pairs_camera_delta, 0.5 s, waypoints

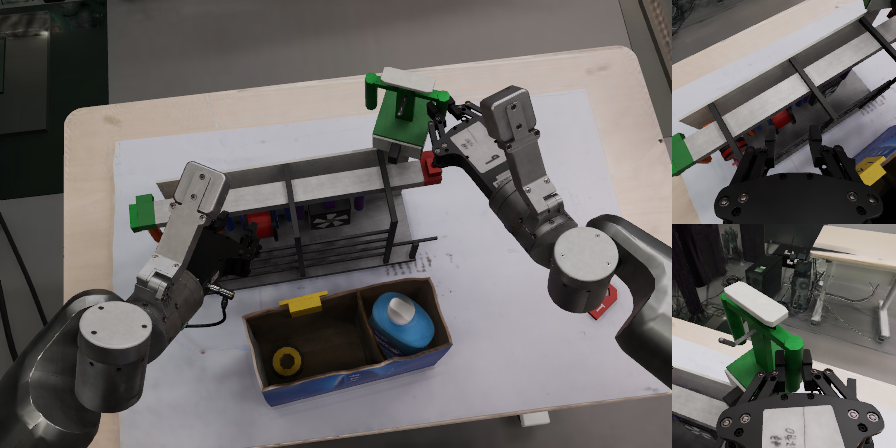R 125 -134 835, -46 -72 52, 87 -48 11, 14. L -118 5 827, 29 -44 85, 93 35 -13, 29. Camera 1030, 0 -36 -93

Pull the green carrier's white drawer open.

R: position x=-125 y=+56 z=-20 rotation rx=-2.1 ry=-0.5 rz=+4.9 grip=-14 | L: position x=+6 y=-1 z=+0 rotation rx=-0.1 ry=+0.4 rz=+0.2 grip=+1
